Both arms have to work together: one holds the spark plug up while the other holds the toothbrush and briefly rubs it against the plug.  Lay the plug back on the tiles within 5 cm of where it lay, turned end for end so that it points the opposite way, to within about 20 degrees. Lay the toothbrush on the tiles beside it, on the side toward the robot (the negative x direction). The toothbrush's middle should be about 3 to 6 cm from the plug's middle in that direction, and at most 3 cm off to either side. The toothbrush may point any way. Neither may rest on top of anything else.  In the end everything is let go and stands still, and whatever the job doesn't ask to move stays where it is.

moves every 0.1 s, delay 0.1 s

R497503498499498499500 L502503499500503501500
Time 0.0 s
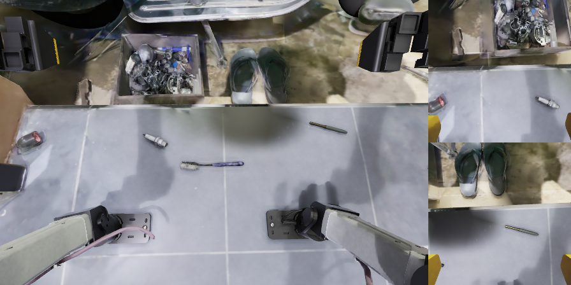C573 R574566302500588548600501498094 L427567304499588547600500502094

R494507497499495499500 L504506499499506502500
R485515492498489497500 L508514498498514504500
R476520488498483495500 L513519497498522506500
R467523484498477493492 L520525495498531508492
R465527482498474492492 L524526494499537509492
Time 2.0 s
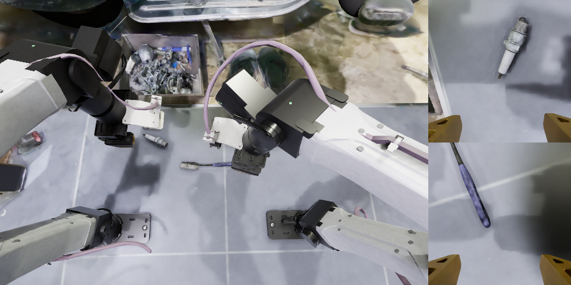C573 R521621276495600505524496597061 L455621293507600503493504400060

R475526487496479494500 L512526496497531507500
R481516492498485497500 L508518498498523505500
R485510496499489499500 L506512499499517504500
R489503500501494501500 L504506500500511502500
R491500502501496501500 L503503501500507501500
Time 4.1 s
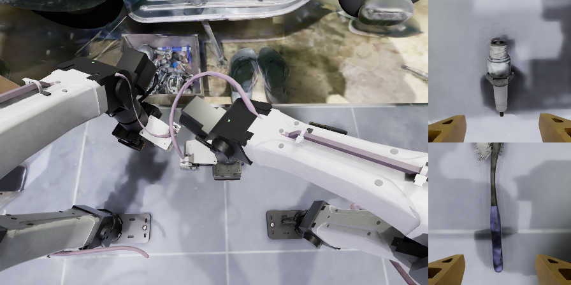C573 R510631273499600502499498600053 L460632292499600499458499409052

R505523494497498496500 L500514501
R509519492497499496500 L500509500
R509518492497499496495 L500507499499498500495
R509517492497499497495 L500506500500498500495
R509517492497499497500 L500507500
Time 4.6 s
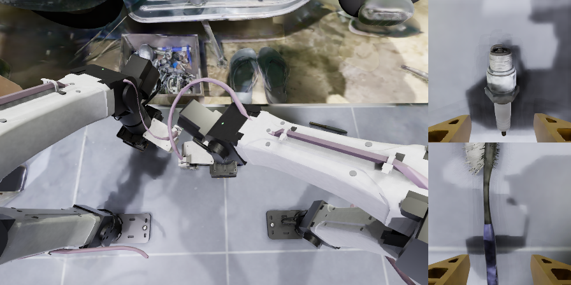C573 R509636274498600502497498600046 L460637292499600498458498409045

R509517492497500496500 L500507500
R509516492497500496500 L500507500
R509517492497500497500 L500507499
R510514492498500497500 L499505499
R511511491497500496500 L499502499
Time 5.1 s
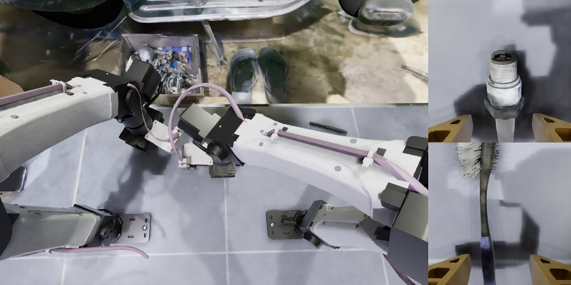C573 R508639274498600502497498600045 L460640292499600499458498409044

R510509492497500496500
R510508492497500497500
R509508492498500497500
R509508492498500497500
R507506494498500498500
R504503497
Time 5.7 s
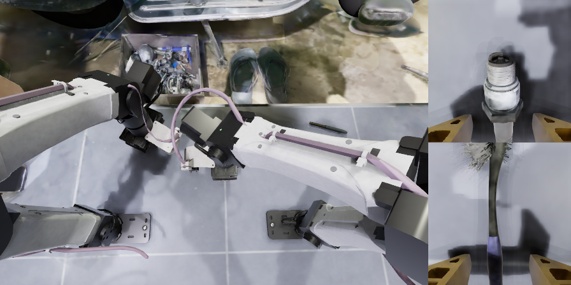C573 R510641272500600500496500600045 L460641292499600498458498409044

R502502498
R503502498
R502502499
R502502498
R502502498
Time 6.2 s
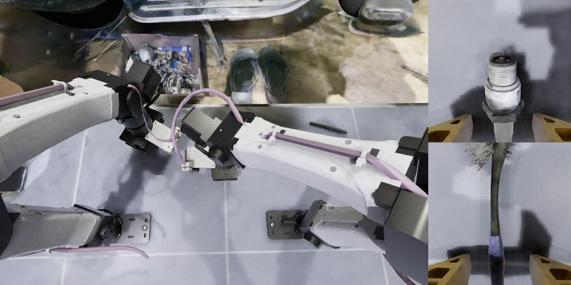C573 R510641272500600500496500600045 L460641292499600498459498409044

R502502499
R502502498
R502502498
R502502499
R502502498
R502502498499500499460 L500500500500500500460
R502502499499500499460 L500500500500499500460
R502502498499500499480 L500500500500500500480
R502502498499500499491 L500500500500500500489
R502502498499500499491 L500500500500500500489
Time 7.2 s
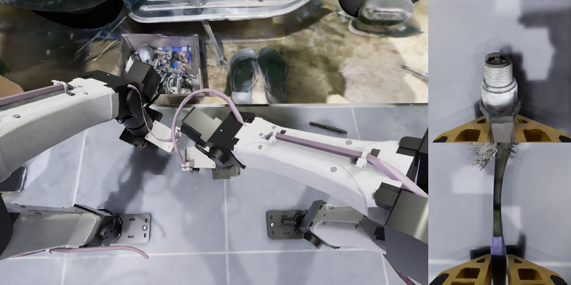C573 R510641272500600501496499600010 L460641292499600498459498409011

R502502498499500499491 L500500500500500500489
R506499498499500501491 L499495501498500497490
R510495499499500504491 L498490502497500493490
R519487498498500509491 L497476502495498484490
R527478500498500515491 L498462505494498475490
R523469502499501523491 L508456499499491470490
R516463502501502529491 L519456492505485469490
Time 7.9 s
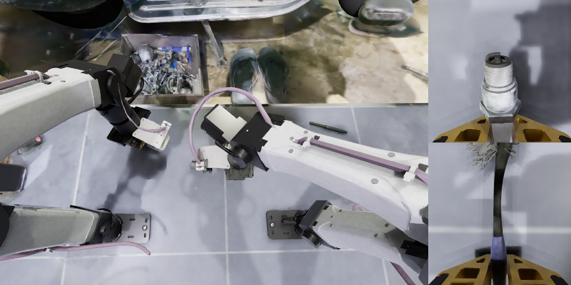C573 R519639271492600499500501600010 L455636289510599487466491406011

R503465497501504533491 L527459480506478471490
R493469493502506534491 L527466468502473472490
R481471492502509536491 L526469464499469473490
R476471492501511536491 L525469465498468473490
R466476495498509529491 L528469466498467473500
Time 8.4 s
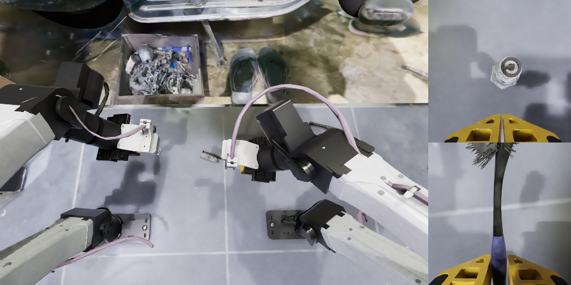C573 R521629271454588509511495599010 L461623279542591503495505400000

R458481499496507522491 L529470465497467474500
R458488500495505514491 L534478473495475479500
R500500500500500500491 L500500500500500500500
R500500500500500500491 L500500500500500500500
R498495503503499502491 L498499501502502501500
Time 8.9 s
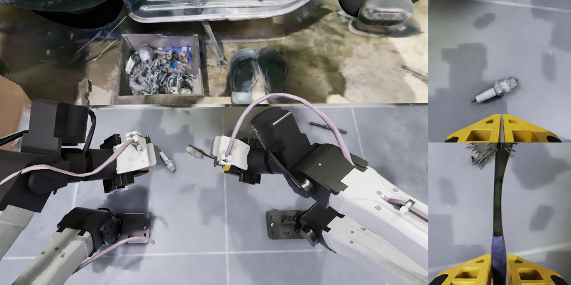C573 R510627271438578512516498599010 L467617270555582517524504403000

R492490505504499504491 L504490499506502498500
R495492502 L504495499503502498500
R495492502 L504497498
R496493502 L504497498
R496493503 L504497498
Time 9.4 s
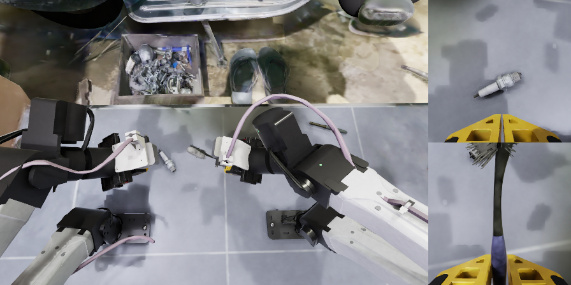C573 R510627271438577513516496599010 L466616271554582519524507403000

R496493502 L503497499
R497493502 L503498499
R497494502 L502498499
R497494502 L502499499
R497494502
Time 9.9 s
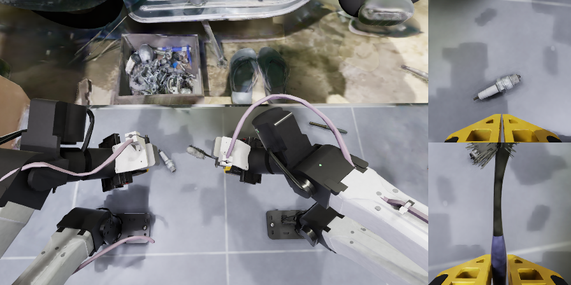C573 R510626271438577513516496599010 L467616271555581519523508403000

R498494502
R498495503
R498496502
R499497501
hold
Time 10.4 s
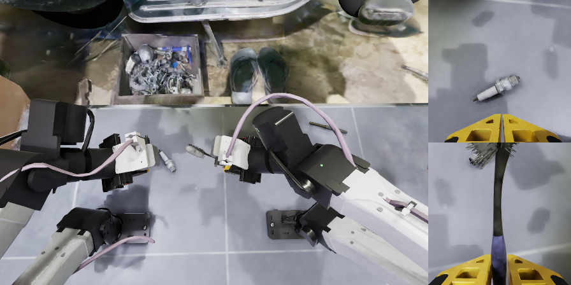C573 R510625272437576514516495599010 L467616270556581519523508403000

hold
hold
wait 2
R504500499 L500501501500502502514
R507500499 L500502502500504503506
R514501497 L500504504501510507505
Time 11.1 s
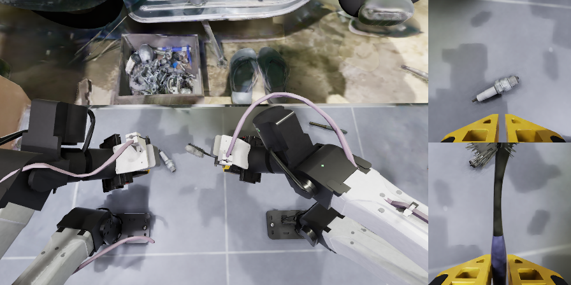C573 R509624272436576514516495599010 L468616270556581519521508403005

R520503497 L500505507503516511500
R522505496 L500506511505522515511
R522507494 L499504514508526518509
R519510492499497498491 L499504516509528519513
R515511492499497498491 L498505517509529520509
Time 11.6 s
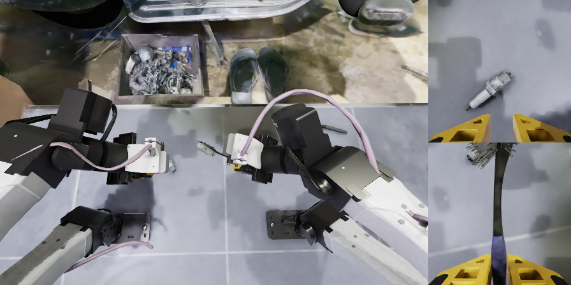C573 R516622272436575516518494598010 L470620270547588504495507400018

R510513492498497498491 L497506517509529520513
R508513492498498498491 L497507516509529520509
R507514492497499498491 L496507516508530520513
R507514492497499497491 L496507517508530520509
R507515492496499497491 L496506518508529520512
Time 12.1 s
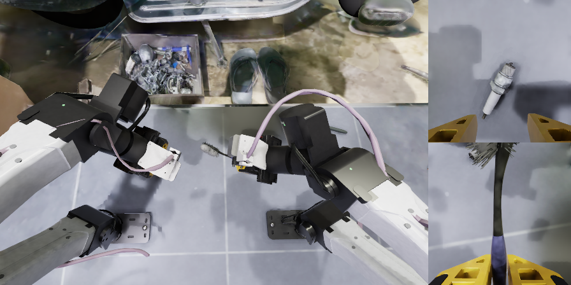C573 R517621272435574517516492598010 L471625273527596495455508411039

R507515493496499497491 L496506517508529520508
R505511495497500498491 L496504516507526518509
R503507497 L495503515506522516506
R502505498 L495500514505516512505
R501503499 L496499513505512510500
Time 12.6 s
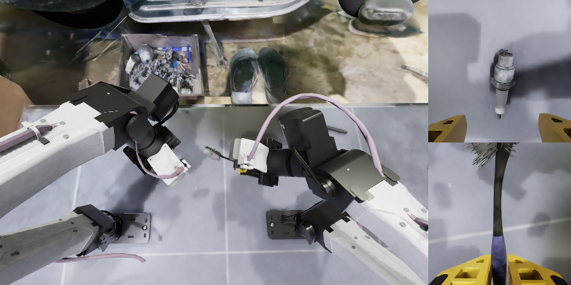C573 R519624270436575514516494599010 L472629276506600495427501431054

L497497511504507507500
L497496509503504505500
L497496509503502503500
L498496508502502503500
L498496508502501503500
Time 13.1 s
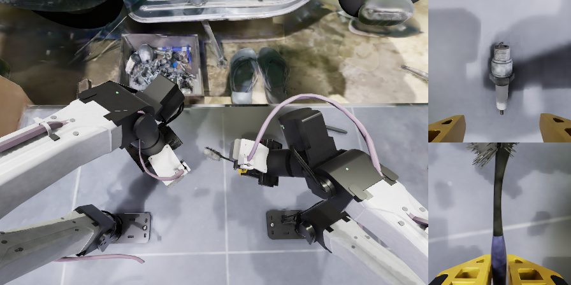C573 R519625270436576514516495599010 L471629277501600497422499437055

L499497506
L499498503
hold
hold
hold
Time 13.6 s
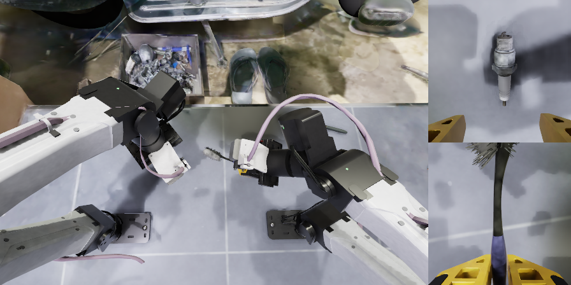C573 R519625270436576514516495599010 L471628279498600499422498438055

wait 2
L500505499
L500510499
L499518497499501500493
L498523494499501500493
L496524490
L496518490
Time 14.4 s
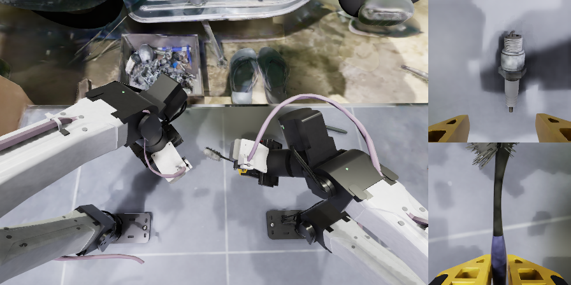C573 R519625270436576514516495599010 L471632280499600500421500438049

L496516492498501501495
L497515493498500501495
L496516492
L496516492
L496513492
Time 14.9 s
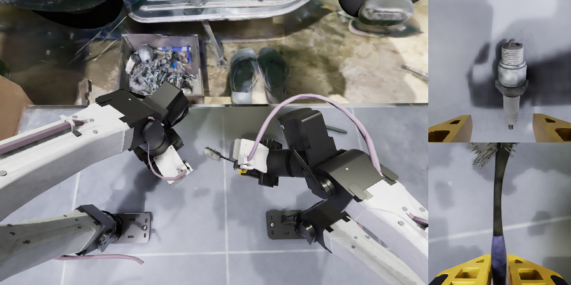C573 R519625270436576514516495599010 L471636279499600500421499439045

L496512493
L496513493
L496512493
L495510492
L496507493
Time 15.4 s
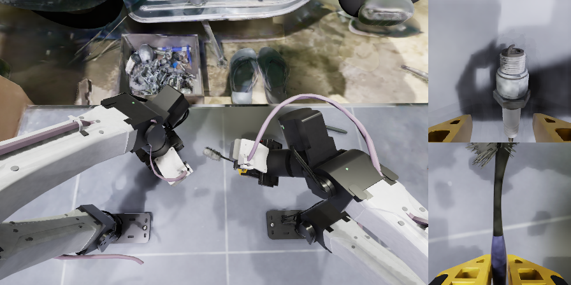C573 R519625270436576514516495599010 L471638279499600500421499439045

L496507494
L496507494
L496507494
L497505495
L498503497
hold
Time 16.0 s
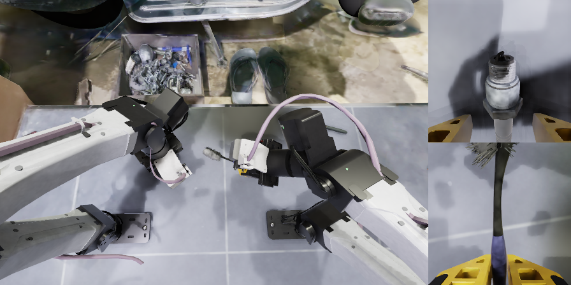C573 R519625270436576514516495599010 L470640278498600498421498439045

hold
hold
hold
L500500500500500499460
L500500500500500499460
